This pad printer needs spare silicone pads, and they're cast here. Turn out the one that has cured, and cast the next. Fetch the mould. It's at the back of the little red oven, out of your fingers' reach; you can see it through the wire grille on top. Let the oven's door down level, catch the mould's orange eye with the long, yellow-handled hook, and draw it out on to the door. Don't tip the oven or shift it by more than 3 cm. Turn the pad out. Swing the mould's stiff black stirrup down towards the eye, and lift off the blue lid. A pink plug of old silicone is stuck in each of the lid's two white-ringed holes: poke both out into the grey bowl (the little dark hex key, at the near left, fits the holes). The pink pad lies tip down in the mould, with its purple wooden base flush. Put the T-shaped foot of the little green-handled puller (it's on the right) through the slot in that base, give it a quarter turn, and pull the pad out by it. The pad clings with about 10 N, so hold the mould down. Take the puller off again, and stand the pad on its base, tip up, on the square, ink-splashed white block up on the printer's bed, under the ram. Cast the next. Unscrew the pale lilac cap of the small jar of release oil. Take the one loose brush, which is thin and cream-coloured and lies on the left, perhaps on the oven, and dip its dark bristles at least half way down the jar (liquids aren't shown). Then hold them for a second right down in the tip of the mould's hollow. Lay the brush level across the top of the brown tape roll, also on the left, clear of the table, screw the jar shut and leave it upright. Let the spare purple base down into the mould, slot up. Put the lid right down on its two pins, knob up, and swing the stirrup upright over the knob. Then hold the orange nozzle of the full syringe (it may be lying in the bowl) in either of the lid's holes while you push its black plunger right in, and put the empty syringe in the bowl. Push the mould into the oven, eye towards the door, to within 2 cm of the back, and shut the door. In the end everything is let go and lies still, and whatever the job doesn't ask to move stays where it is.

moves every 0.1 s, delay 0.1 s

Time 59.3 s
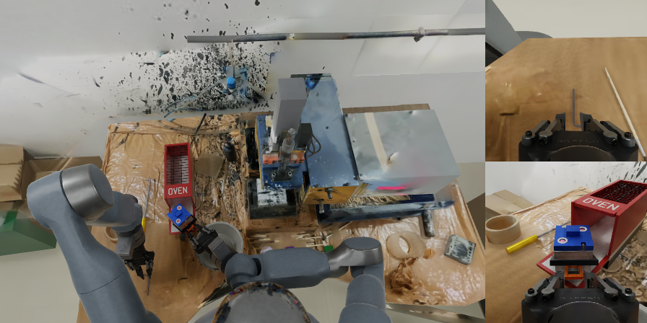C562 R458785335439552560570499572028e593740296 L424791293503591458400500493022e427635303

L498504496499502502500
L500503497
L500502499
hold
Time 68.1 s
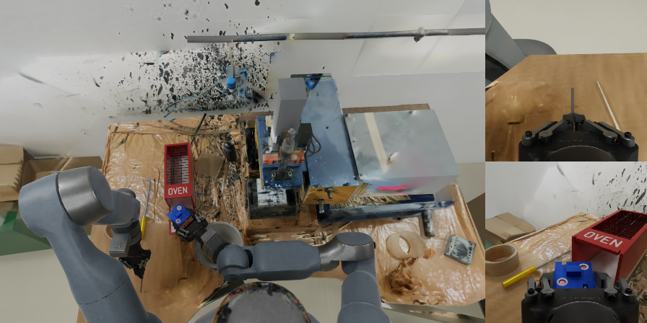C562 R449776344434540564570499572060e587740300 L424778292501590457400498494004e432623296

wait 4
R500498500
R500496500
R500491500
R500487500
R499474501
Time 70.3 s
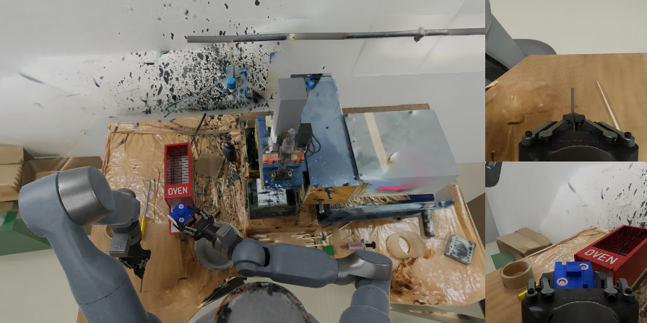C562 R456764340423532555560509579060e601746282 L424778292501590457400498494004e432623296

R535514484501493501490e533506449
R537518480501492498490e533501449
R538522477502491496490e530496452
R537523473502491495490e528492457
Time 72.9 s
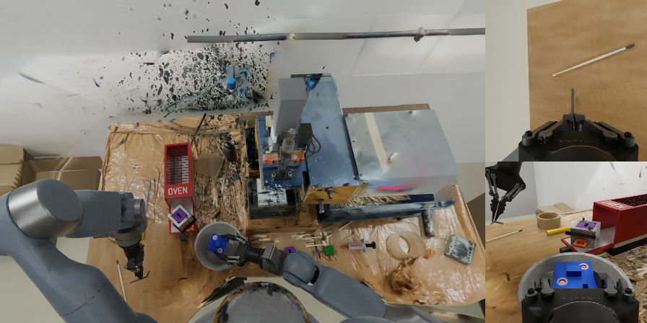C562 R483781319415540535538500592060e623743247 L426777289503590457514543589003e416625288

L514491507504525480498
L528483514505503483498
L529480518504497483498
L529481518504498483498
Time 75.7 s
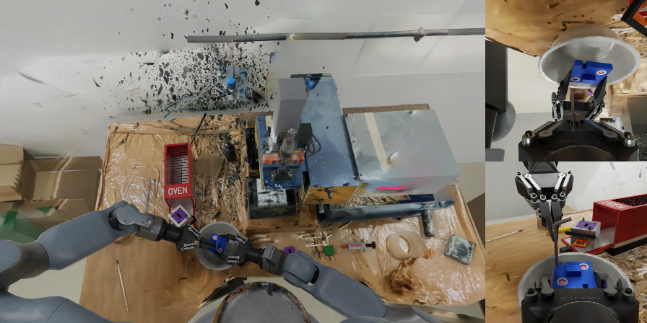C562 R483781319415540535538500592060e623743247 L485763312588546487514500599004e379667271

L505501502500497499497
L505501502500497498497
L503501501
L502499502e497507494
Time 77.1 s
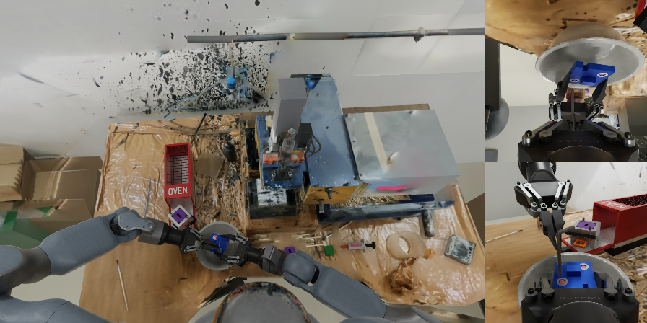C562 R483781319415540535538500592060e623743247 L487766312590543491510500599004e378672269

L499504502
L499504502
L499504501
L499504501
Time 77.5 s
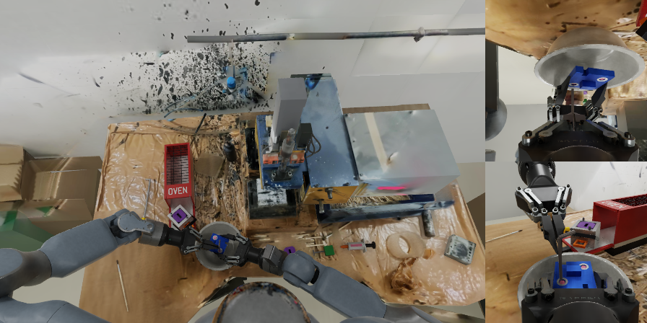C562 R483781319415540535538500592060e623743247 L487767313590542492509500600004e377675268

L500505501e499509498
L500504501e498510497
L499503502
L499505502
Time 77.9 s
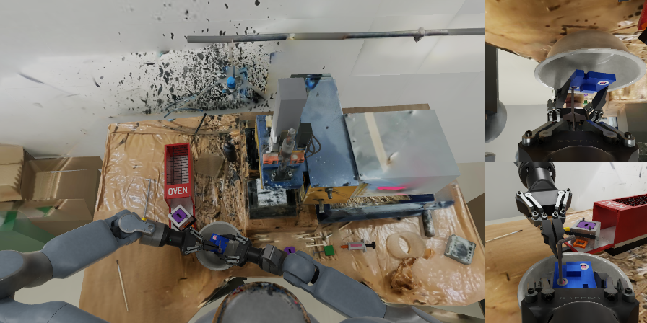C562 R483781319415540535538500592060e623743247 L487768313590542492509500600004e377676268

L499504502
L498505501
L498506501e499508499
L498506502e499509498
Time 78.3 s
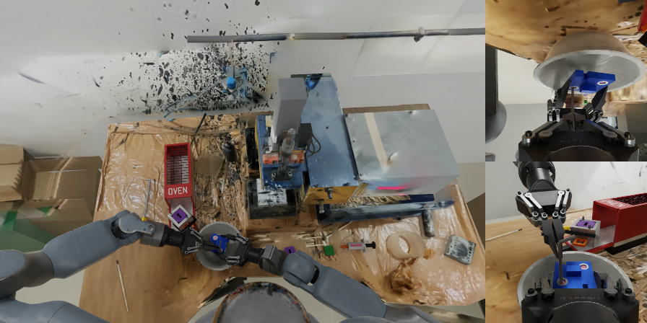C562 R484782319416541535538500592060e623743247 L488769313591541492509500600004e377677268

L497507501
R499498500 L497509501
R499498500 L497509500
R499497500 L500500500500500500497
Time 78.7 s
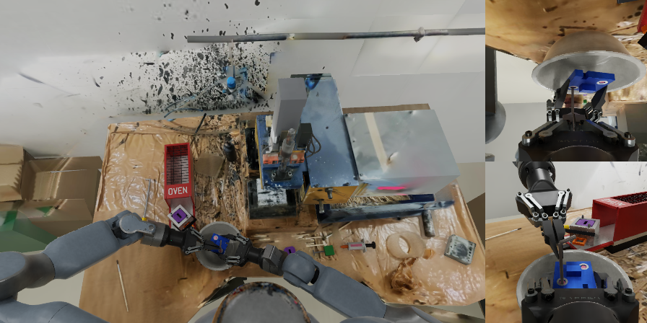C562 R484783319416541535538500592060e623743247 L488769313591541492509500600004e377679268

R499496500 L500500500
R499496500
R499498500 L499502500
R499498500 L499502500
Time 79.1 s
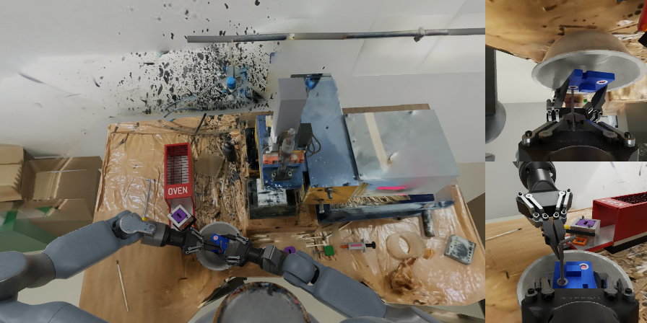C562 R484782319416541535538500592060e623743247 L488769313591540492509499600003e376678267

R499498500 L497491501
L494480502499499502498
R501502501 L495483506
R502506501 L498490508
R502505500 L495498512
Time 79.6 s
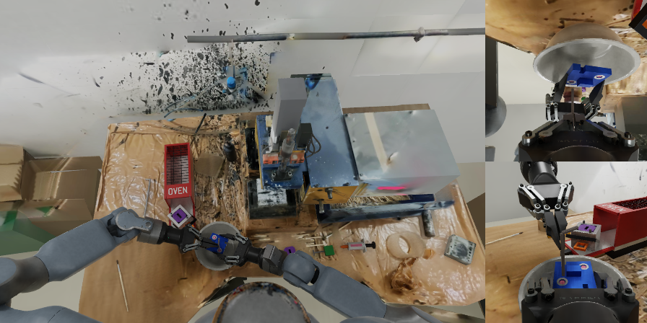C562 R483780319415539535538500593060e623743247 L487764314590542492509501600004e376677265

R502505500 L492499518
R502505500 L492500518
R502505500 L494501514
R502505500 L495501511
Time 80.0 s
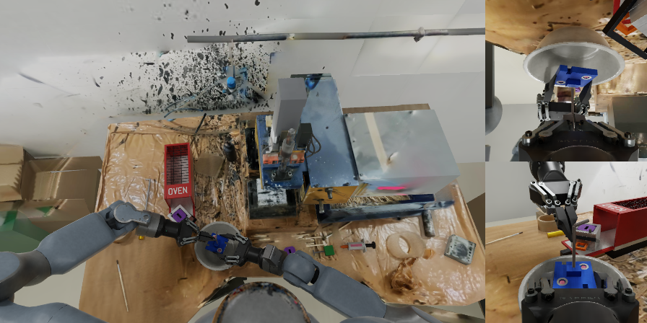C562 R483780319415539535538500593060e623743247 L484764319590542492508500600004e376677267

R502505500 L496500509
R502504500 L497500508
R501503500 L498500506e500506500
R501502500 L498500506e499506499
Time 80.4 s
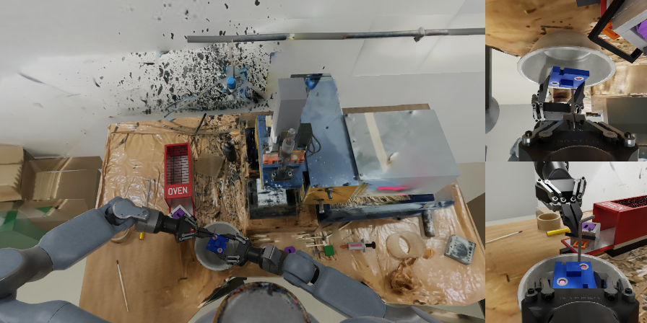C562 R483781319415540535538500592060e623743247 L483764322590542492509500600004e377677269

L497501506
L496501507
L498500505
L499499503
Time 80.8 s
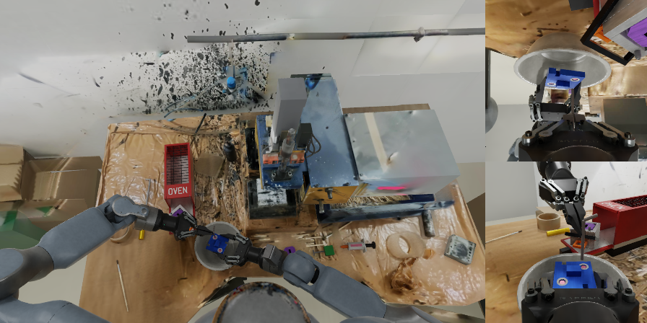C562 R483781319415540535538500592060e623743247 L482764324590542492508500600004e377678269

hold
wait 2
L500499502
hold
hold
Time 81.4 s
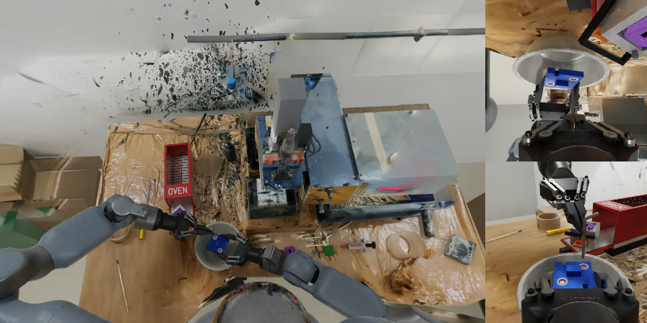C562 R483781319415540535538500592060e623743247 L482764324590542492508500600004e377678269

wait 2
L501502500
L501504500
L501506500
L500506500
L500505500
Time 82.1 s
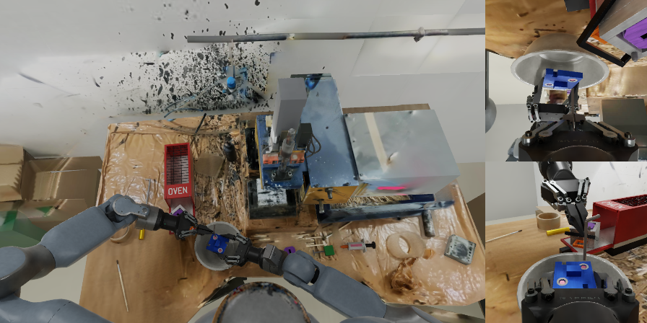C562 R483781319415540535538500592060e623743247 L483765324591542492508500600004e378679270

L500506500
L500507499e499507497
L499505499e498507495
L498504500
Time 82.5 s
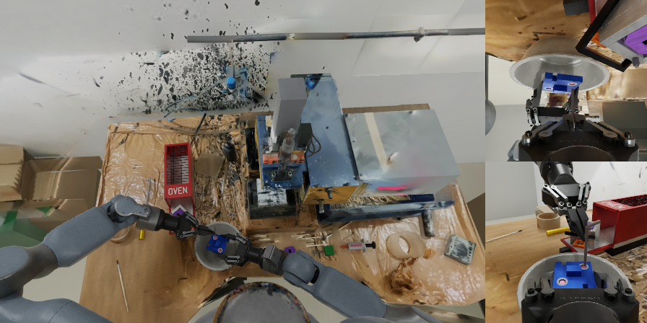C562 R483781319415540535538500592060e623743247 L483767324591542492509500600004e378680270

L498505500
L499505499
L500505499
L500506499
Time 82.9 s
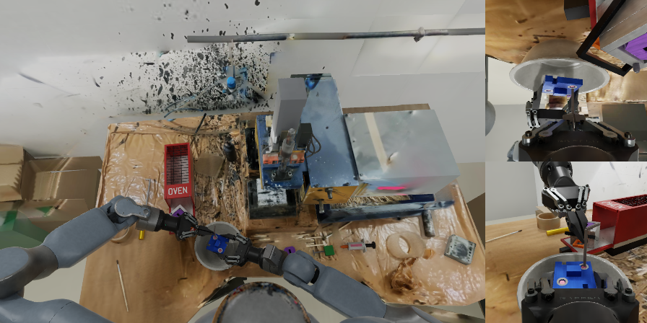C562 R483781319415540535538500592060e623743247 L483768324591542492508500600004e378681270

L499505500
L499505500
L499506499
L499506499
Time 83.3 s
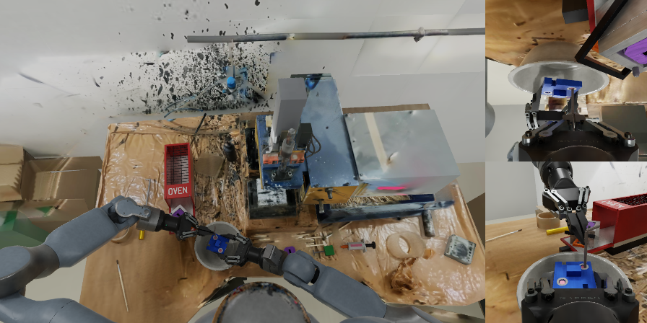C562 R484782319416541535538500592060e623743247 L483769325591542492508500600004e378682271

L499506499
L499507499
L499506498
L499504498
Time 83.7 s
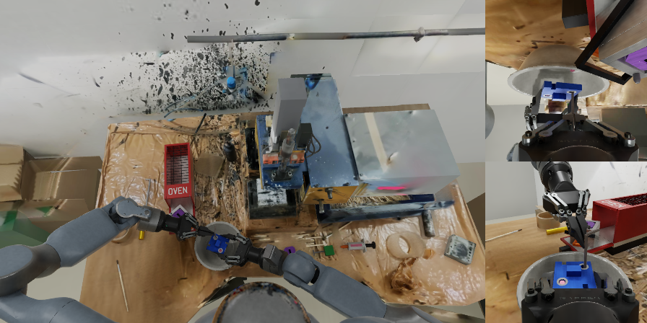C562 R484782319415540535538500592060e623743247 L483771325591542492508500600004e378682272

L500502499
L500502499
L500502499
L500502499
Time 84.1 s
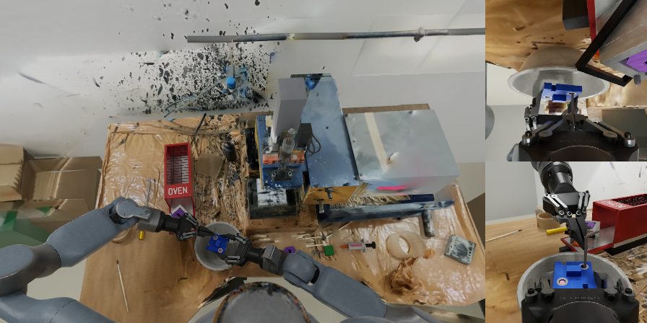C562 R484781319415540535538500592060e623743247 L483771325591542493508500600004e378683272

L500502499
L499501499e498502496
L499501499e498502496
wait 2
L499484500
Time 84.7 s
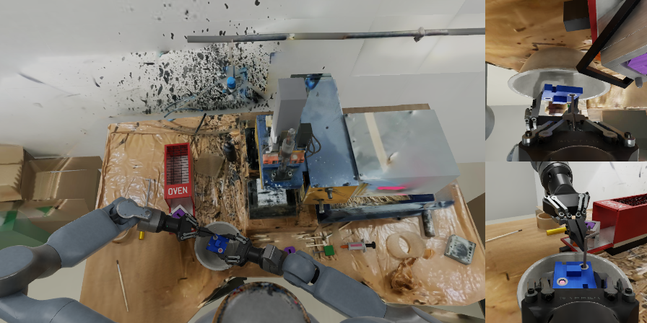C562 R484781319415540535538500592060e623743247 L483771325590542492508500600004e378682270

L500468499
L502458502
L503458501
L502475501
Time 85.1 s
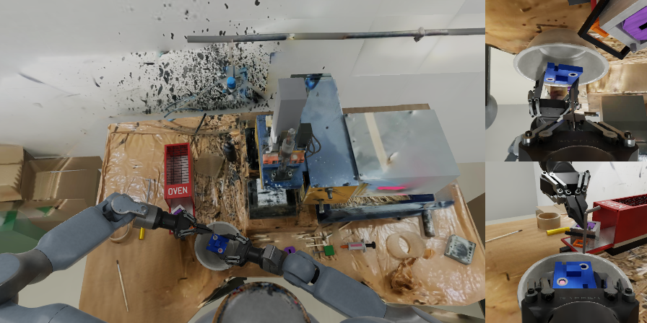C562 R484781319415540535538500592060e623743247 L482758324590543492508501600004e376680266

L502490500
hold
hold
hold
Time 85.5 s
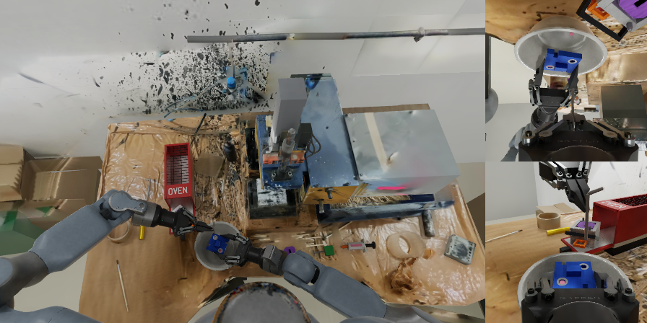C562 R484781319415540535538500592060e623743247 L483755324590542492508500600004e375679264

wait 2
L504506491
L507511484
L508512481
L506506489
L505505492
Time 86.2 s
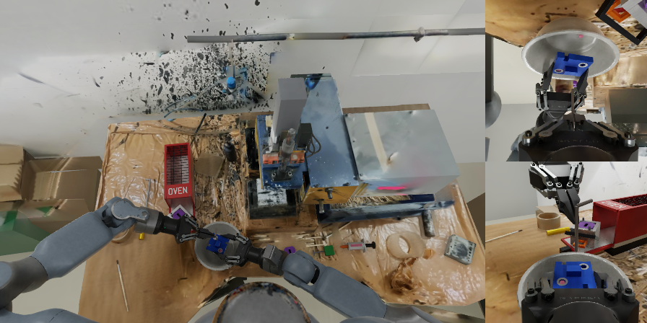C562 R484781319415540535538500592060e623743247 L485759319590542492508500600004e375679262

L504507492
L504507490
L503505492
L503504494
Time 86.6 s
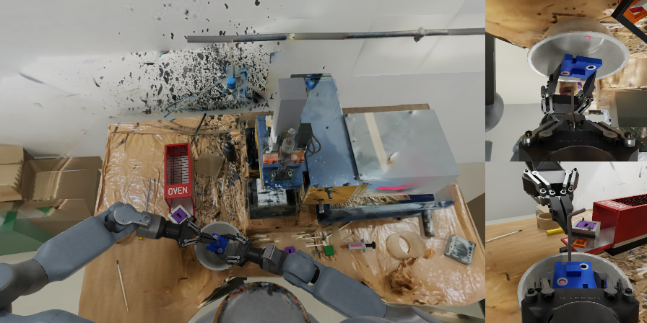C562 R484781319415540535538500592060e623743247 L486761316590542492508500600004e374680261

L503504495
L502504495
L502504495
L502504495
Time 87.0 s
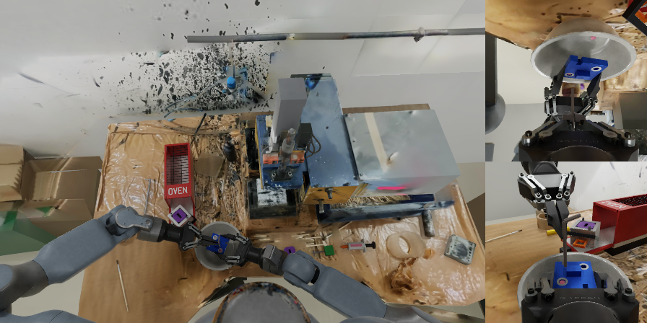C562 R484781319415540535538500592060e623743247 L487762314590542492508500600004e374680261

L502503495
L501502497
hold
hold
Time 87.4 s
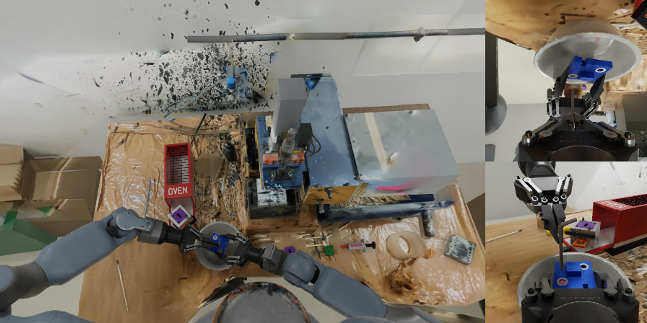C562 R484781319415540535538500592060e623743247 L487763313590542492508500600004e374681261

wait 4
L500502501500499500497
L500504501
L499505500
L499505500500499500497
L499506501
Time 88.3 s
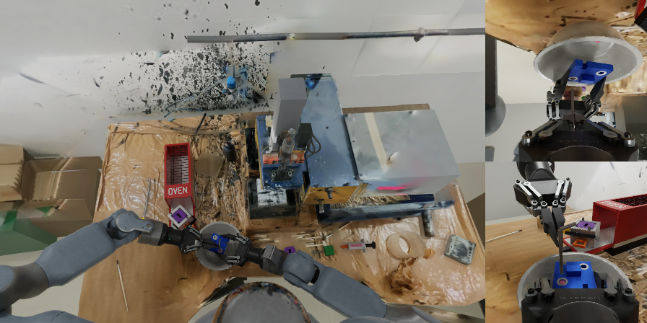C562 R484781319415540535538500592060e623743247 L487764313591542494507500600004e374681261

L500505501500499499497
L500505501
L500506501
L500504501
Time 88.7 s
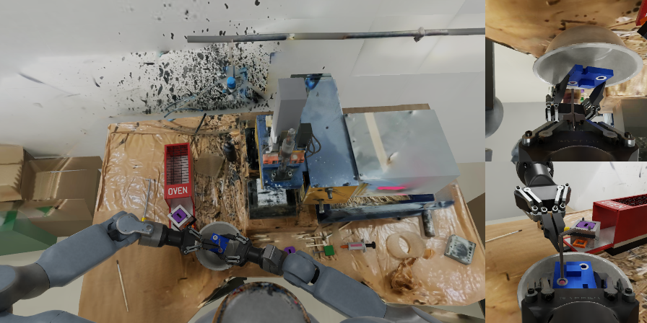C562 R484781319415540535538500592060e623743247 L487766313591541495506500600004e374682261

L499504501
L500505501
L500504501
L500504500
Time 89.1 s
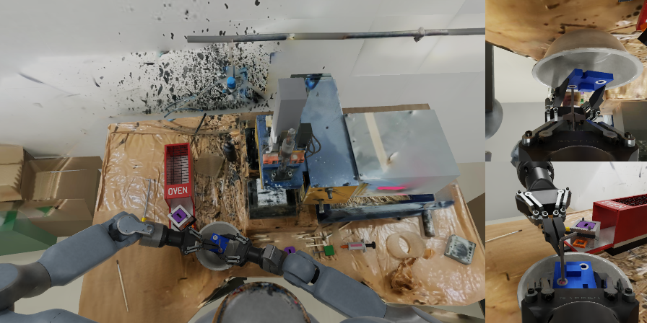C562 R484781319415540535538500592060e623743247 L487768313591541495506500600004e375682262

L500505500
L500504500
L500504501
L499505501
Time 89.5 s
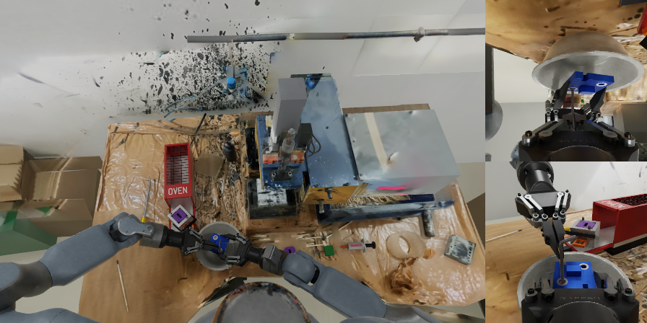C562 R484782319415540535538500592060e623743247 L487769313591541495506500600004e375682263

L499507500
L499507500
L500504501
L500502501
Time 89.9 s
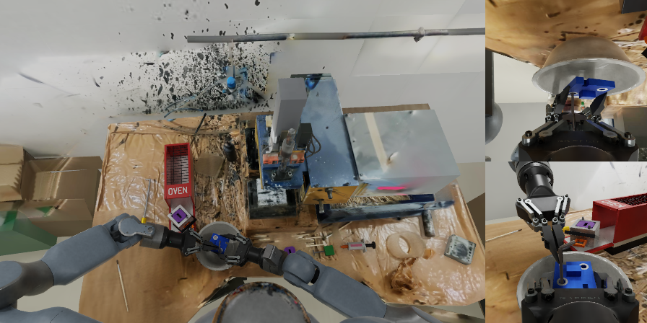C562 R484782319415540535538500592060e623743247 L487771313591541495506500600004e375683264

hold
hold
hold
L500485501
L500469501
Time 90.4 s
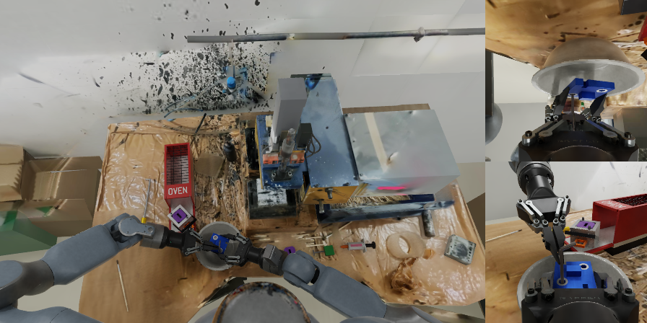C562 R484781319415540535538500592060e623743247 L487770313591542494506501600004e375682262

L501458502
L502458501
L502474500
L502490501
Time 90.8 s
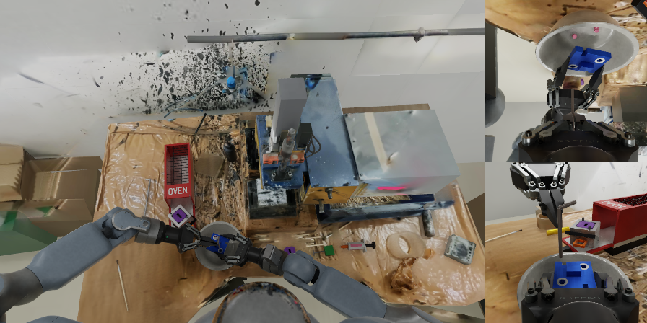C562 R484781319415540535538500592060e623743247 L487756314591541495506500600004e373679256

L501498500
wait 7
L494504497496500507497
L488508494491500513497
L485507494490501514497
